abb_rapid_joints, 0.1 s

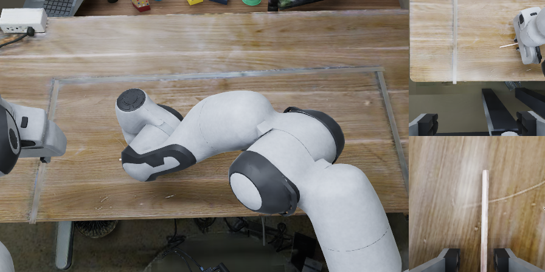R joints 28 51 16 -95 -20 141 -3, 489 201 19, -2 -1 -100, 98 21 -3, 31. L joints 10 -35 14 -148 8 114 63, 329 405 364, -1 -1 -100, 0 -100 1, 78. Camera -33 59 1137, 46 -2 -89, -4 -100 0
T_ROB_R: MoveAbsJ [28.2,50.7,16.0,-94.8,-19.6,141.3,-2.9], vmax, fine, tool0;
T_ROB_R: g_MoveTo 31.1;
T_ROB_L: MoveAbsJ [10.3,-34.5,13.8,-148.5,8.1,114.0,63.2], vmax, fine, tool0;
T_ROB_L: g_MoveTo 78.0;

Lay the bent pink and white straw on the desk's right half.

T_ROB_R: MoveAbsJ [29.1,53.7,15.1,-91.7,-19.9,142.5,-1.6], vmax, fine, tool0;
T_ROB_R: g_MoveTo 32.2;
